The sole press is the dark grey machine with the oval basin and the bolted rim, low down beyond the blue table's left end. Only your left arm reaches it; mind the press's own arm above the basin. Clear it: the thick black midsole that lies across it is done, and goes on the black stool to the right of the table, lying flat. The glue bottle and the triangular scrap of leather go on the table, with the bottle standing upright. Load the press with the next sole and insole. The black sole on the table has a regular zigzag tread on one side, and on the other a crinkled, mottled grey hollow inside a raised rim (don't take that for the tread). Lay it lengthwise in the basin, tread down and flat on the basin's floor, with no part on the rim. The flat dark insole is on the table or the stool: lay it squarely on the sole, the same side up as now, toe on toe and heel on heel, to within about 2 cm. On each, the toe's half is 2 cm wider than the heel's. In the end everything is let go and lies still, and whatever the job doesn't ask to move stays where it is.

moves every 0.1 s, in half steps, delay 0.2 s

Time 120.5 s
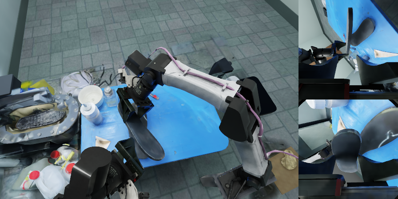C562 R485645304443575466562566543073 L488628276549570552444571457060

R491472484498494510490
R493472484499494508490
R493472484501494508490
R491472484501494508490
R493472484501494508490
R493472484501494508490
R492472486501494508490
R492472486501494508490
R492472486501494508490
R492472486501494508490
R492472486501494508490
R492474486499496508490
R494476489499496508490
R499482494
R500482498
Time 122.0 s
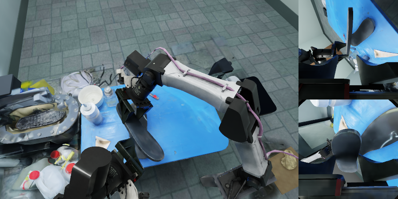C562 R484644302443574465560567544073 L488628276549570552444571457060

R500484498
R500484498
R500484498
R500484498
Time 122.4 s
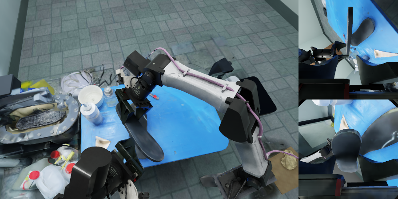C562 R483644302442573464559568544073 L488628276549570552444571457060

R500484498
R500484500
R500486500 L511518506500504498500
R500486500 L522534512503510496500
R500486500 L528550513501512494500
R500486500 L526556505498512498500
R500486500 L520544502498510498500
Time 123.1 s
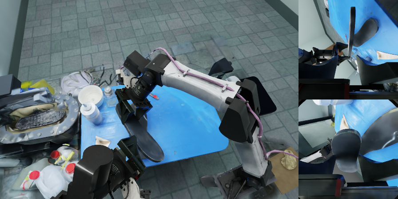C562 R483644302442573464559568544073 L490630278552567553445573460060

R500486500 L518534503498508498500
R500486500 L515528505
R500488500 L513528504
R500488500 L510522502
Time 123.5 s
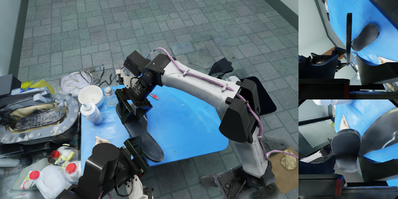C562 R483644302442573464559568544073 L494636279555566550444574463060

R500488500 L508520501
R500488500 L508520503
R500488500 L505522505
R500488500 L505526505
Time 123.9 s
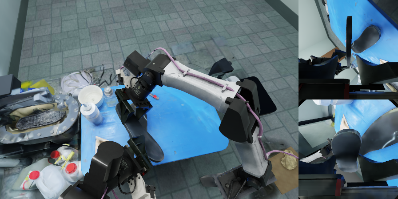C562 R483644302442573464559568544073 L496638280556566549444574464060

R500488500 L502522502
R500492500 L498518500
R500496500 L494514499
L494512501498494500460
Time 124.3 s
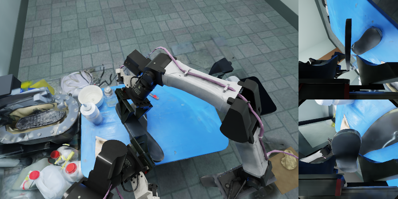C562 R483642302441573464558568544073 L498639281557566549443574465060

L494510501498496502460
L496506501500496502460
L496504501500498502479
L494504499498498502490
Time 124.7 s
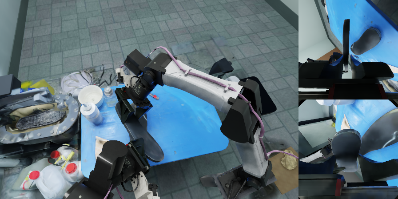C562 R483642302441573464558568544073 L498640281557566549444574464016

L496504499498498502493
L496504499498498500493
L494504499498496500493
L494504499
L494506499
L494504499
L494504499
L494504499
L494504499
L494504499
L494504499
L494504499
L496504499
L496504499
L496504499
L494504499
L496504499
L496504499
L494504499
L496504499
L496504499
L496504499
L494504499
L494504499
L496504499
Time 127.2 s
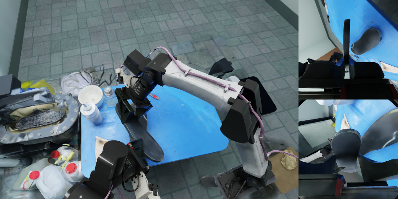C562 R483642302442573464558568545073 L498640281557566549444575464008

L496504499
L496504499
L496504499
R500500500500500500515 L496504499
R500500500500500500515 L496504499
R500500500500500500513 L496504499
R502504502 L501490504
R503508507 L507482507508506501493
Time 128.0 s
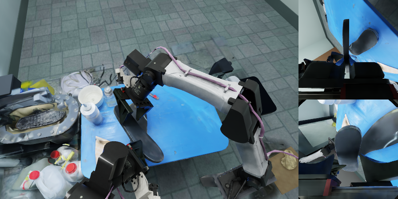C562 R483642301441572463557570544086 L497643280555568548445573460008

R503510507503502494500 L507482507508506501493
R503510507503502494500 L507482507508506501493
R501512506503502494500 L507482507508506501493
R514502511503502494500 L507482507508508501493
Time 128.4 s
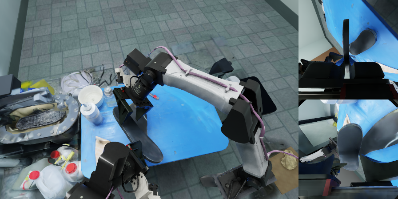C562 R483640301440571463556570544086 L496643280554568548445573459008

R525488519503502494500 L509482508508508499493
R538470527 L509482508508508499493
R544456538506502499500 L511482506508508499493
R544456540508500501500 L511482506508508499493
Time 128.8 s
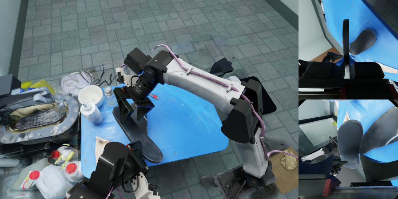C562 R486638301442572461558570542086 L496643280554569548445573459008

R538464537508498501500 L511482506508508499493
R526482527508498499500 L496456513508500499493
R517498519506498499500 L482430519510492500493
R514510515505498497500 L471400527513486498493
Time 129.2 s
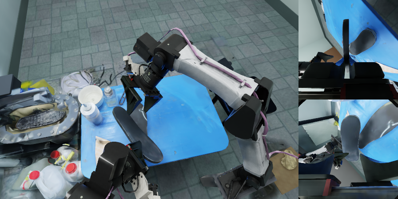C562 R491629305440571463558570542086 L496643280554569548445572458008

R512512512503498494500 L477396535519488495493
R512510514505500497500 L472390533521486494493
R511512516505500497500 L464398528515482495493
R513514517503500494500 L454392528515478495493
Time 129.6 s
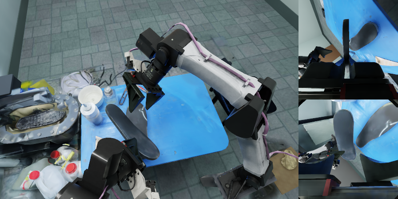C562 R493626306440571463556570543086 L492635282550570552447572455008

R514514515503500494500 L468400529517484495493
R510516512507502493500 L461404525517484495493
R509524508508504491500 L451408522515484497493
R511524504510506488500 L439400523515480497493
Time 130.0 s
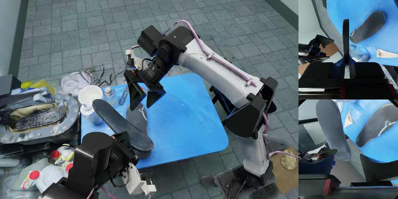C562 R494625307440571464556570544086 L486627285545569557452573451008

R511528504506506487500 L458406521517486497493
R510538500509510481500 L454410520519486497493
R505550493512512478500 L444416516514486499492
R506554487515516474500 L428414517514482499492
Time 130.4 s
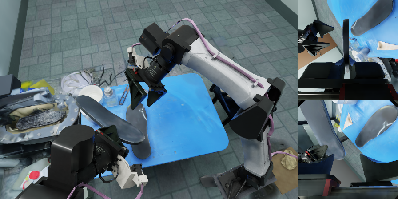C562 R494623307438572468556569546086 L477618287539567563459574447009

R506548489512514478500 L452420516516490499492
R508548491513516476500 L453430514516492499492
R507554493515518474500 L445438510512492500492
R506560489517520473500 L428434513514488501492
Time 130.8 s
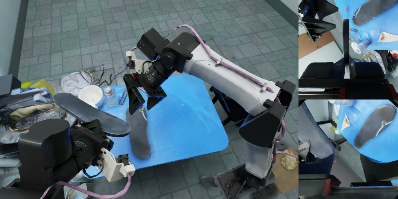C562 R494625304440576476561563547086 L466611289531566568466575443009

R507554493514516476500 L453438514514494501492
R509554497515518474500 L451450513512496500492
R508558499517520475500 L443460514510496502492
R505562495521522473500 L426462517510492502492
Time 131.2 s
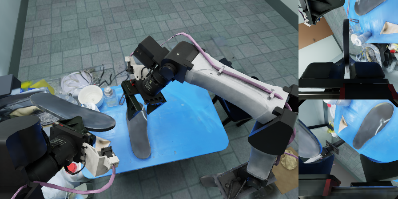C562 R493628301443581484567556548086 L454607290525565572473576441009

R509556497516518477500 L451462513511498504492
R508554499516520477500 L453468514512498502492
R509556504519522475500 L445474514512496502492
R508560499521522473500 L426478517511492504492
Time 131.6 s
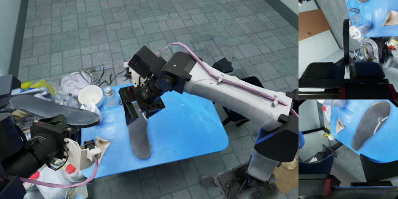C562 R491632298447585493573549547086 L442606291518564574479576439009

R510554502518518477500 L448478517509498504492
R509554504520520477500 L450486517509498504492
R511556506523522476500 L444488518511498504492
R510560502525524474500 L430496518511494504492
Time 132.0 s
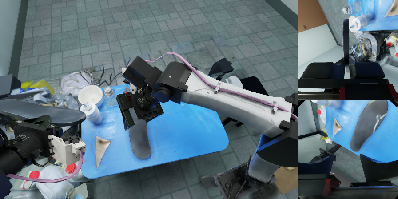C562 R490635296452588502579541546086 L431608292512564576485577438009

R511554506520520477500 L451502513508498503492
R512554510522520478500 L455518512504498503492
R512556512524522478500 L451530513504496503493
R511562506525524476500 L434538515504492503492
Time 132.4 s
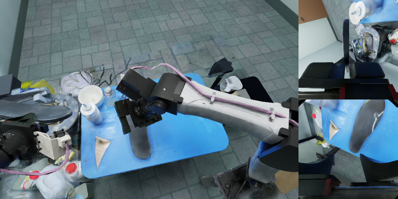C562 R489639293458590510583534544086 L420608294506561579489579440009

R513556506520520477500 L453532510
R514560513522520478500 L455536510500496500492
R516568515525522476500 L453538512504496503493
R514576511525522472500 L443548514502492502492
